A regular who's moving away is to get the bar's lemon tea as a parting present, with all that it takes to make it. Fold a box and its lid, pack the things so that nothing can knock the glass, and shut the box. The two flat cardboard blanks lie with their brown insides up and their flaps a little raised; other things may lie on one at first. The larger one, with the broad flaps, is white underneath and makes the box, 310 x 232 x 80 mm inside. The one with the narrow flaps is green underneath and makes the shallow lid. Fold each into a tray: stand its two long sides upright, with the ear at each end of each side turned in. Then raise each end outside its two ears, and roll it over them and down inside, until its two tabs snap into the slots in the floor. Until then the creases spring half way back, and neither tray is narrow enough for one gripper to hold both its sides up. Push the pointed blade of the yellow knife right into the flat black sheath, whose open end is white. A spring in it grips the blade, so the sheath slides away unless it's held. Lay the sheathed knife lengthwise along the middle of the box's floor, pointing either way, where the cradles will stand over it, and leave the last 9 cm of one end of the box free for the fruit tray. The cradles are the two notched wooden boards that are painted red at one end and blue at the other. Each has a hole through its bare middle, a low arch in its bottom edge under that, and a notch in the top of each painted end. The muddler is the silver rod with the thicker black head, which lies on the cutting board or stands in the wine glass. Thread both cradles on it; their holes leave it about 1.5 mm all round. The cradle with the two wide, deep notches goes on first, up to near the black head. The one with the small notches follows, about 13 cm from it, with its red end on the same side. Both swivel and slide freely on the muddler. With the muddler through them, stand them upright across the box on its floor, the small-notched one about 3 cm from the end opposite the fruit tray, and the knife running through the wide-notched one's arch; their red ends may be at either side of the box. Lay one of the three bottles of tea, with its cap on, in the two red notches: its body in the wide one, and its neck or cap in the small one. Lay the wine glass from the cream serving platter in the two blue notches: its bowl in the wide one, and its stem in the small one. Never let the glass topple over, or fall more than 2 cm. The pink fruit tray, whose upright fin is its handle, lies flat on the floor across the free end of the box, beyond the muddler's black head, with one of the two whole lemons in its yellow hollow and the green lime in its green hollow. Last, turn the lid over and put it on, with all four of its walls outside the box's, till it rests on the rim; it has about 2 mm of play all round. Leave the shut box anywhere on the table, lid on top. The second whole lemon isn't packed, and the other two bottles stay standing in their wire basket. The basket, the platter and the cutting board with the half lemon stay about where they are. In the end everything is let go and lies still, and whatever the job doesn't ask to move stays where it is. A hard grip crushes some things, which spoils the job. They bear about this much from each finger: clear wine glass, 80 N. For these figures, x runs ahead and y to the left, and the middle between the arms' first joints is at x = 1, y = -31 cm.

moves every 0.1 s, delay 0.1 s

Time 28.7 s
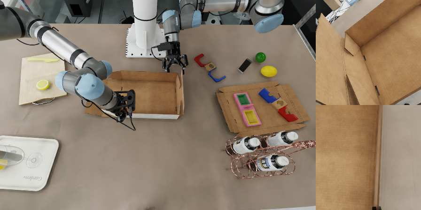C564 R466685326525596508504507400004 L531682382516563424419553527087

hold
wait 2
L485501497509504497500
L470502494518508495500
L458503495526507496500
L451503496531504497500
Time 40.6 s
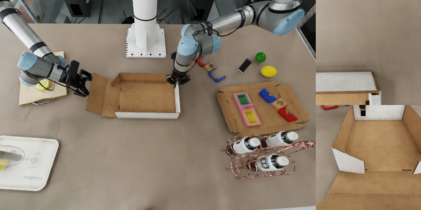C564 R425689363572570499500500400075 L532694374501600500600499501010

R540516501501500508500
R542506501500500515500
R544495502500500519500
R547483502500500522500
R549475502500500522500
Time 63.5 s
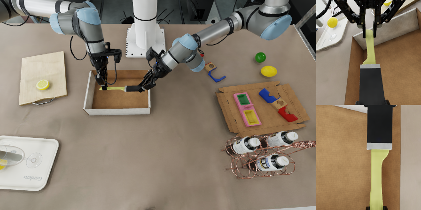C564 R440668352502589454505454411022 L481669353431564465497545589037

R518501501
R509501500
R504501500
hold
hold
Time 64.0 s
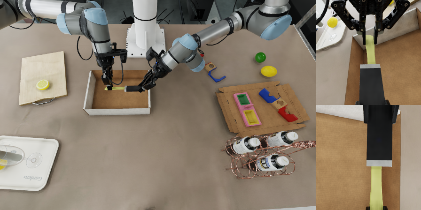C564 R445668352502589454505454411022 L481669353431564465497545589037

hold
L503497502500500500532
L507495503500500500532
R501502501503500500490 L521484511500499500532
R500505502505500500490 L535475518500499500532
R499513508514500501490 L558470531500497499529
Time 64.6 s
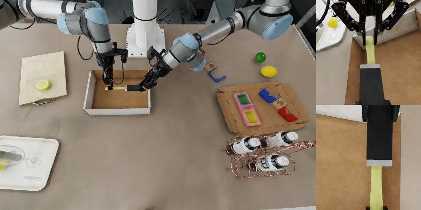C564 R446668353502589455505455411022 L483667354431564465497545589048

R499520513523500501490 L576467541500495499514
R499532520534500502490 L589477549501492497500
R499540525542501502490 L596487555501488496500
R499550523540501502490 L596496556503481493500
R499555520535501502490 L595502555505474491500
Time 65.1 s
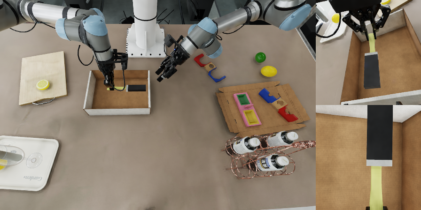C564 R446676357501598480505480402022 L505660366435565461492545589070

R499558512522501501490 L585505548507465489500
R499559505510501500490 L576505542508459487500
R500548500 L559504531507463488500
R500538499 L544502523506469490500
R500525499 L526500513503481494500
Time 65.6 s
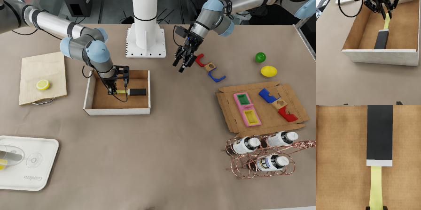C564 R446692361500600501505501400022 L529662380459575448466540585070

R499515499 L512499506501491497500
R498508500 L504499502500497499500
R498505500
R499502500
hold
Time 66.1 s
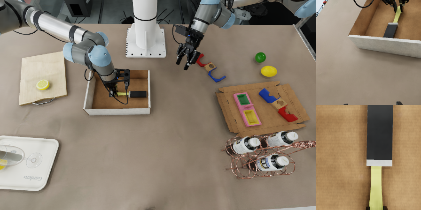C564 R446697361501600501504501400022 L534662382468577445458540581070

hold
hold
hold
R499495500499500500540 L522502512502495499500
R500491499499500500540 L543503524503490497500
R500471499499500500540 L566505538507479495500
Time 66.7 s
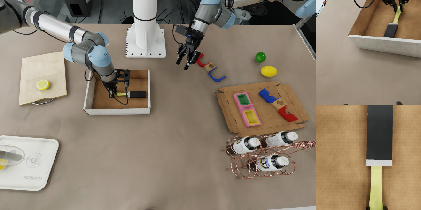C564 R445697361500600501504501400022 L535662383468577445458540581070

R500453499499500500540 L582506548510469493500
R498427498499501500537 L583506548515454491500
R496407497500502499522 L579507546519443489500
R487398490499507495508 L567506539521437490500
R479395483499512491508 L558506535523435491500
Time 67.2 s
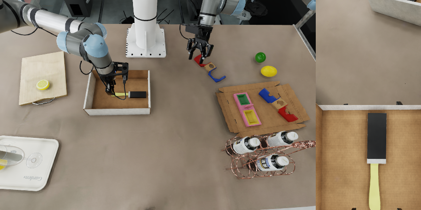C564 R445682361500600500503500400066 L557665395494586449434535566070

R462404470497521484500 L548504529524435496500
R447414459497529479500 L542503526524435500500
R437424451495534475500 L535503523524436504500
R432430447494537473500 L530504522524436507500
R428435445491538472500 L528505521524437508500
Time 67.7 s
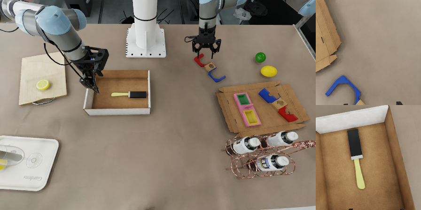C564 R433654351516599495480499402070 L571667404522595480405526518070

R427438444489539472500 L527505520524437508500
R425441443486540473500 L526505519523437510500
R424443442484540474500 L526505519521437512500
R421447441481541475500 L524505517517437516500
R420450439479542476500 L523505516512437520500
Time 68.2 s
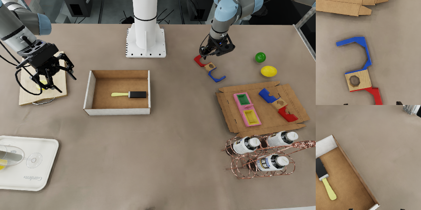C564 R409635332537587469438498421070 L580669411511598519413518455070

R417456438477543478500 L521505514505438524500
R415460437474544479500 L520504513500438526500
R414466436472544482500 L520503512498439527500
R413470436470544484500 L520502512497438528500
R416476439471542488500 L521502513497436529500
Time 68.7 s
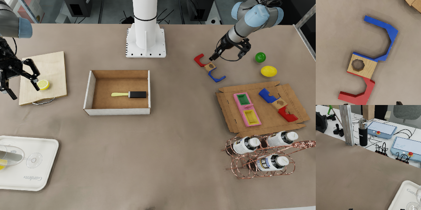C564 R386624314533569436412498453070 L585671414478596518447504415070

R420481443471540490500 L522502513497434531500
R434486454476533493500 L523502514498432532500
R446490463480527495500 L523500513498431533500
R464494476487518497500 L523498512498434532500
R478496486492511498500 L522496509499439531500
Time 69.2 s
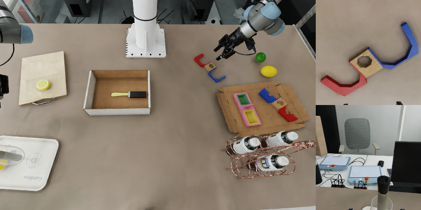C564 R364619298508546412400499491070 L590674417450586490506492400070

R492498494496505499500 L519496506499450525500
R500499499499500500500 L517496504499460520500
R503500501 L512497502500474513500
R503500501 L508498501500486507500
R503500501 L504499500500494503500
